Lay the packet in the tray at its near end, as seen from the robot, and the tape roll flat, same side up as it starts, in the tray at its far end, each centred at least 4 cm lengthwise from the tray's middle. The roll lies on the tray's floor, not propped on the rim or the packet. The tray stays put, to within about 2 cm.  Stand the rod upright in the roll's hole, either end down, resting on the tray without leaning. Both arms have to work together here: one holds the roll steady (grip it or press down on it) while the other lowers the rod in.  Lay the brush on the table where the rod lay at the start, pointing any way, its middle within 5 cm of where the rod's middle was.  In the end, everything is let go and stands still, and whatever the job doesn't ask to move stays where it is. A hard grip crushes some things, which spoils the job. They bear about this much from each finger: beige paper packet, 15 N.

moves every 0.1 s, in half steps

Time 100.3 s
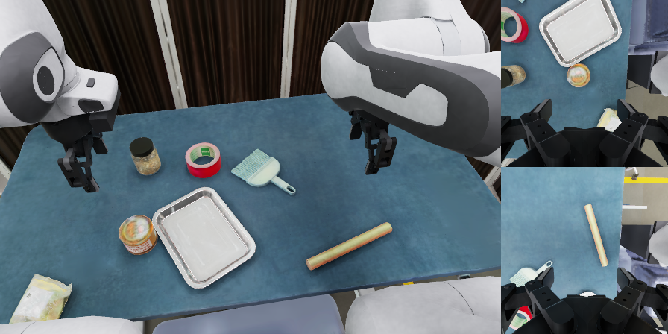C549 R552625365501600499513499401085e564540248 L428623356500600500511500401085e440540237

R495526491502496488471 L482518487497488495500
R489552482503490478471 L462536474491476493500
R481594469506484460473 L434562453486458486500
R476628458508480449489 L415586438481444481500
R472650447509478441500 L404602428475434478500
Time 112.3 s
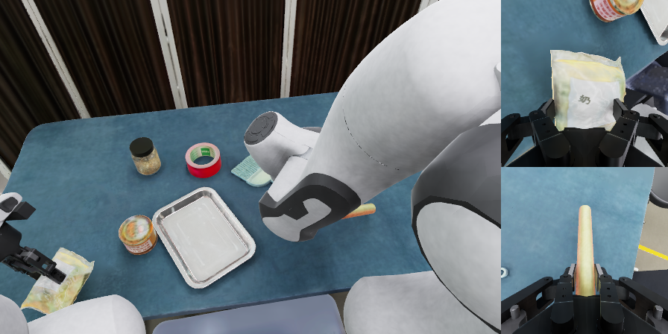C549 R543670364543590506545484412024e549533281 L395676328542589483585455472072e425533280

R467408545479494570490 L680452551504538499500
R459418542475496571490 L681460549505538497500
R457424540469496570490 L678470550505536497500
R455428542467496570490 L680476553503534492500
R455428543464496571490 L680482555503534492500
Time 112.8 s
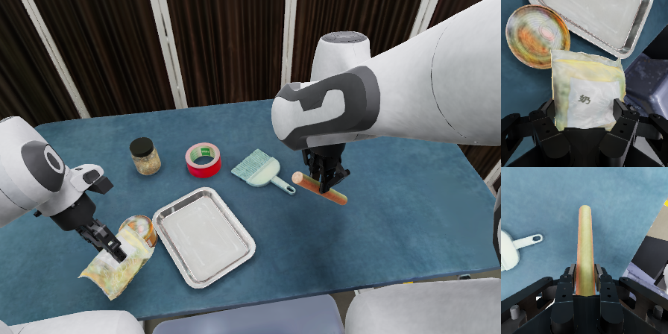C549 R536653371495599489553493416024e558532276 L427672338535590473575456450072e433532273

R452432547463496571490 L679484557501534492500
R453438551461496569490 L676490562503534492500
R457442556461496569490 L673498570501534494500
R463454553464498559490 L665520570499532494500
R470464548468498552490 L661538572497532493500
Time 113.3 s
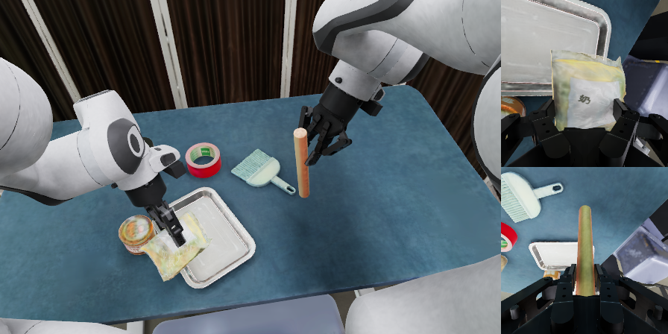C549 R527638378452582469556501417024e561532290 L459669347527591468560458432072e438532279

R483482534477498531490 L632558561495524493500
R493496521486498514490 L607568551493518493500
R498502510491498505490 L567576535493510491500
L537576524493504491500
R501496496 L516574515495500491500
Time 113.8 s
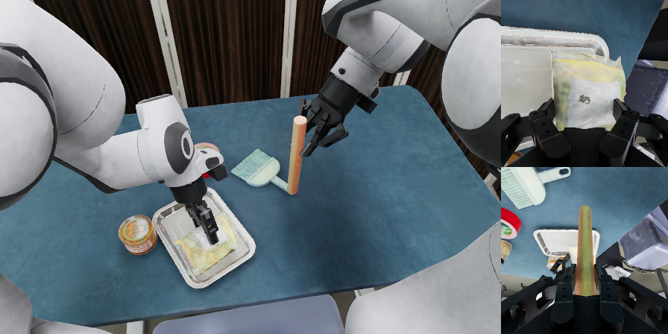C549 R525637382445575462557501418024e561533300 L472681353522591464553458426072e443536297

R503496496 L507570509498500490500
R503498496 L509562509498500490500
R504500499 L511554510500500488500
L512542512500498488500
L514534512500498488500
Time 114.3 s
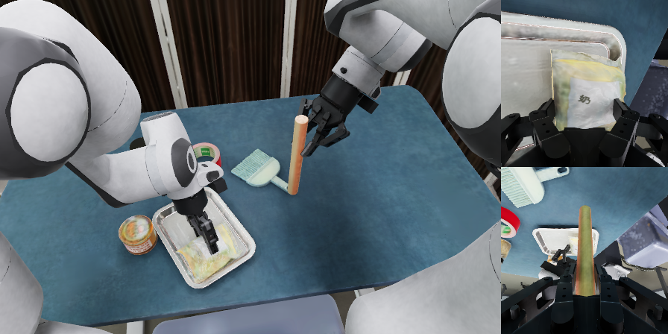C549 R525637382444574462557501418024e561533300 L471691352522590463552457426072e444539306

L514522512500498490500
L514512514500500490500
L514508514500500490500
L514506512500500490500
L515506510500500490500
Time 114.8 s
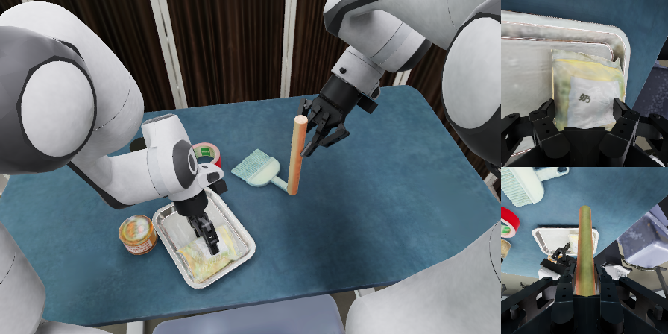C549 R525637382445574461558500418024e561533300 L472692353522590463553457427072e444540308

L513506510500500490500
L511506508499500492500
L507506505499500494500
L506504503
L504500501
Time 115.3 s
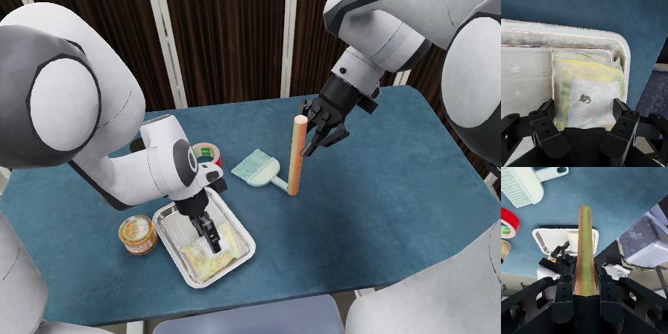C549 R525637382445574461557500418024e561533300 L473693354526589463551455427072e444541310

hold
hold
hold
hold
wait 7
L498500498500500500513
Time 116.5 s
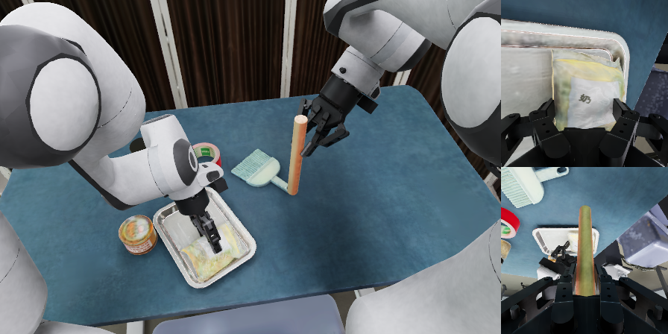C549 R525637382445574461557500418024e561533301 L473693354526589463551454427073e444541310

L498500498500500500513
L498500500500500500511
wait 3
L494480509
L489462517
L486428522500498500500
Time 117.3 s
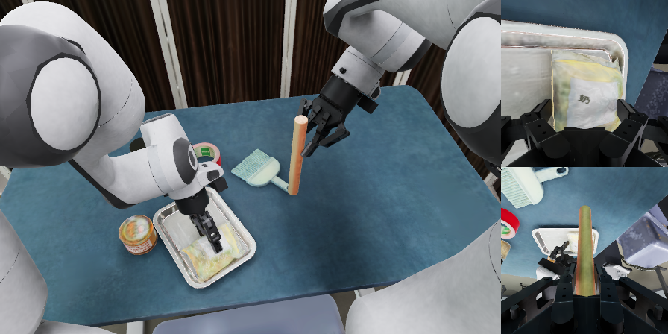C549 R525637382445574461557500418024e561533301 L474692355527588462550453427085e444541309

L482398524500496502500
L480400548491478509471
L477414567481460517471
L474442585472444524473
L475470597465438527489
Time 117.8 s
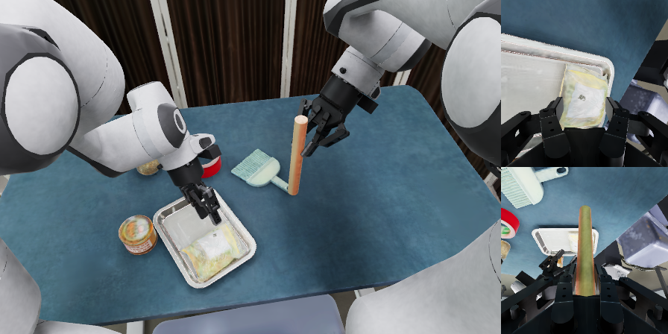C549 R525637382445574461557500418024e561533301 L473677365534585461565448444056e441539307

L476490603459436528500
L479506606457434528500
L481514610455434527500
L484514613456432525500
L488508614456430523500
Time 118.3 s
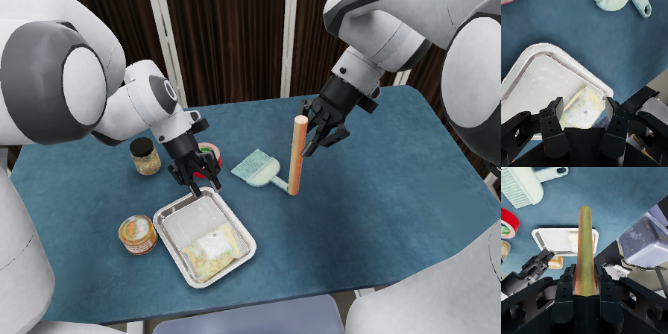C549 R525637382445574461557500418024e561533301 L471676384542580456586450490056e440547320

L494502614456428521500
L494498614456428521500
L494494614456428521500
L494494616456428523500
L494494616456428523500
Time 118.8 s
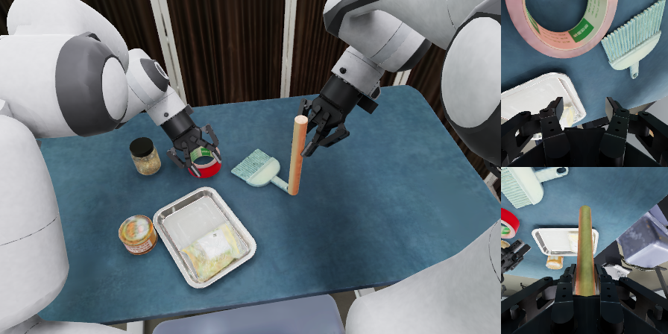C549 R525637382445574461557500418024e561533301 L470675404554573458583463542056e439558333

L492494616458430524500
L492494616458430522500
L492494614458430522500
L492494612456430521500
L492494600461440518500
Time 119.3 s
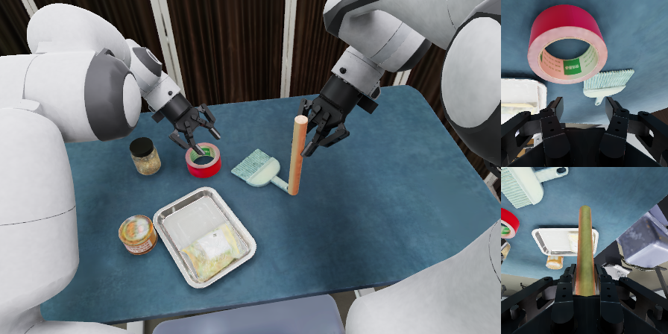C549 R525637382445574461557500418024e561533301 L469675422562571466561484578056e437568341

L492494588465448517500
L493496560476466512500
L494496536484480510500
L497494518491490507500
L498490510493492507500
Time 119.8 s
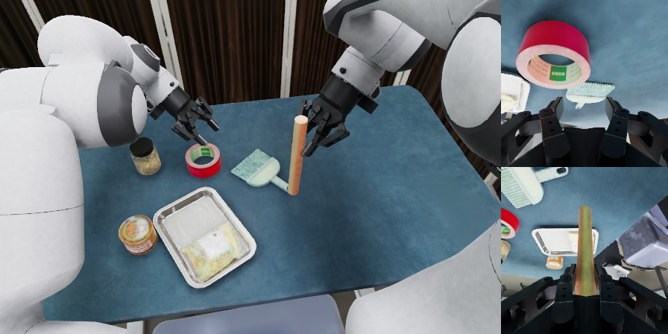C549 R525637382445574461557500418024e561533301 L469676432565570470545496589056e437575345

L497488506493494507500
L497488506493494507500
L497490504495496505500
L498494502497498506500
hold
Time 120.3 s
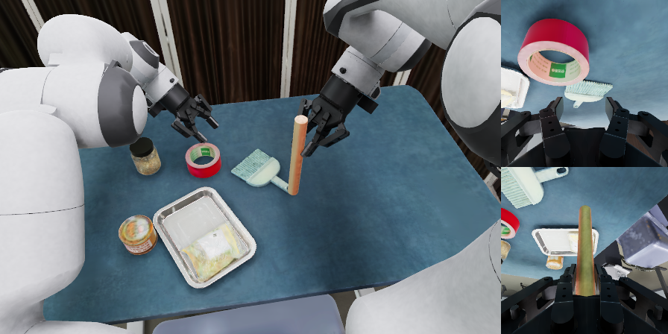C549 R525637382445574461557500418024e561533301 L469674433565570470542499591056e437575345

hold
L501502496
L498502498
L496502497
L494502497
L496502497
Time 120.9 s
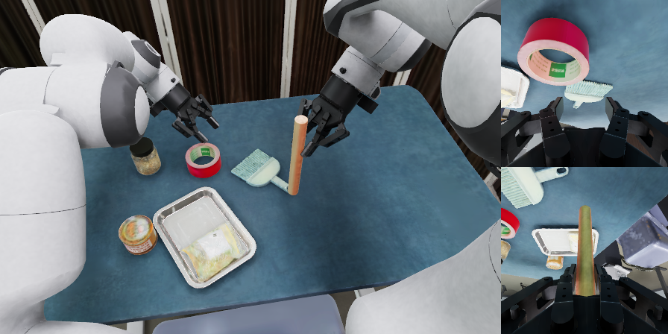C549 R525637382445574461557500418024e561533301 L469674433564571470542500591056e437576345

L496502497
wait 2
L496528497
L494556497
L494572499
L494582501
L495572507
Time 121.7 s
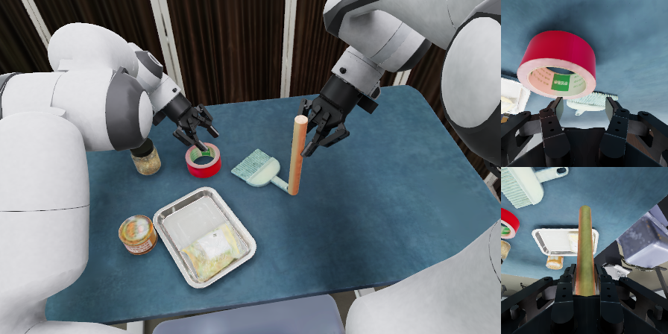C549 R525637382445574461557500418024e561533301 L468683431564570468542503591056e437579347

L498556512507502497500
L501538516507502497500
L503524519509502497500
L503514521509500495500
L503508519509500495500
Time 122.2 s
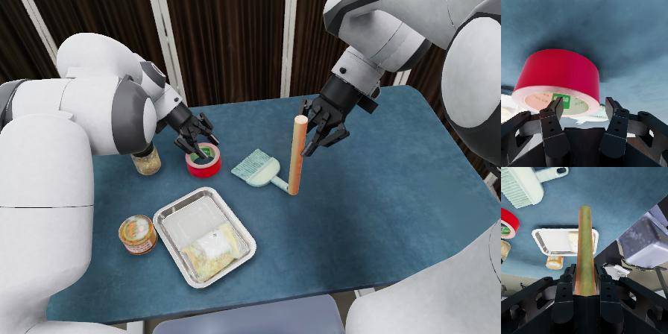C549 R525637382445574461557500418024e561533301 L467689430563571467542504591056e437582349

L503504519509500495500
L503504519509500495500
L503504519509500495500
L503504517509500495500
L504504515507500495500
L502504510
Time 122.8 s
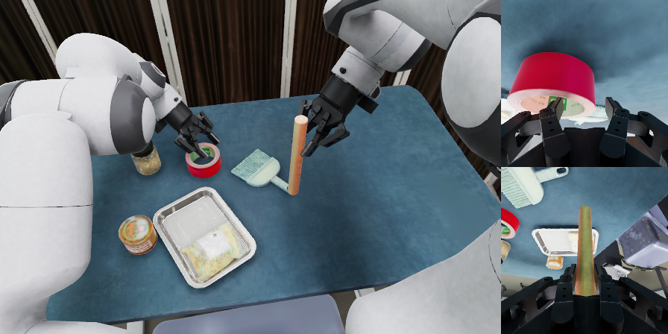C549 R525637382445574461557500418024e561533301 L468689432563571469542501591056e437583349

L503502507
L503502505
L504500503
L504498501
L504496501
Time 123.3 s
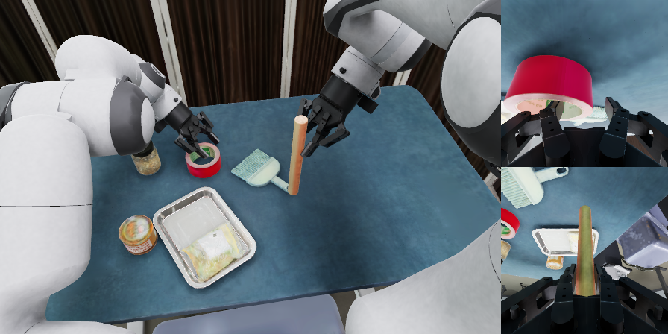C549 R525637382445574461557500418024e561533301 L468690433564571470542500591056e436584349

hold
hold
hold
hold
L500498498500500502460
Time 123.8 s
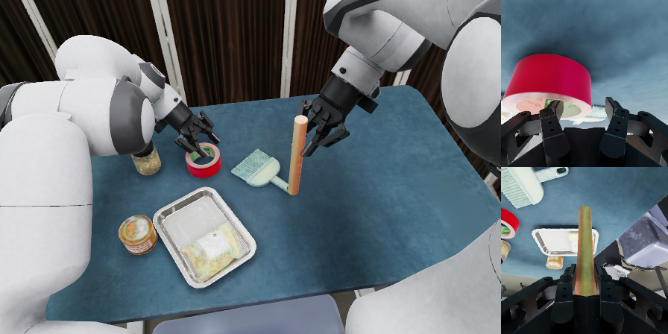C549 R525637382445574461557500418024e561533301 L468690433565570470542500591055e436584349

L500498498500500502460
L500498498500500502460
L500500498500500502461
L500500498500500502476
L501500496498500502481
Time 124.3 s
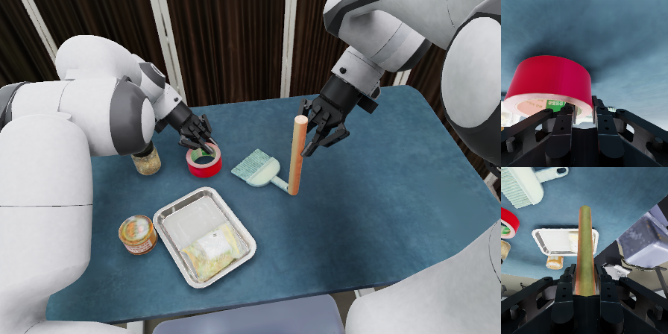C549 R525637382445574461557500418024e561533301 L468690433565570471542499591019e437583349

L499500496498500502481
L499500496498500502481
L496466497
L496434497
L497402479
L500376460498496502490
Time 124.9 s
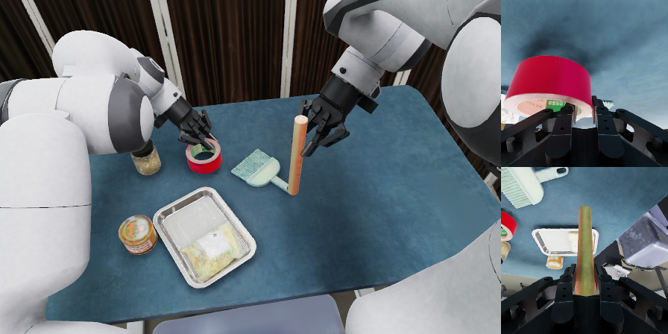C549 R525637382445574461557500418024e561533301 L468684434565571471542498591019e437580347

L501384403496488501490
L503402351494482501490
L498434309494476501490
L493456284496474499490
L484482279498474500490
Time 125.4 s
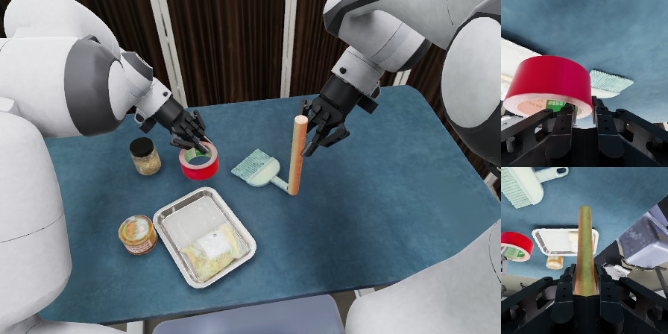C549 R525637382445574461557500418024e561533301 L467671413567571477532501595019e438557332

L475496284500476498490
R466502495 L474510320502480498490
R433502489 L477518353504484499490
R383504484 L488530409504490499490
R344506477 L498540451504494499490
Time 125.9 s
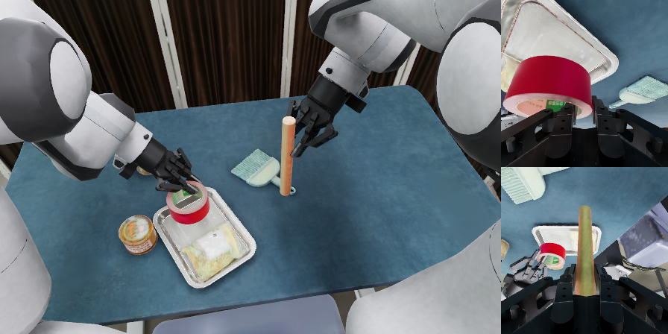C549 R517637381447575461558499419024e560533300 L462676385569571484521502598019e436544316

R318506471 L502548484
R311510466 L506556503
R315512467499504504490 L507560507
R321514470499504506490 L509560507
R342518477497504506490 L509550509
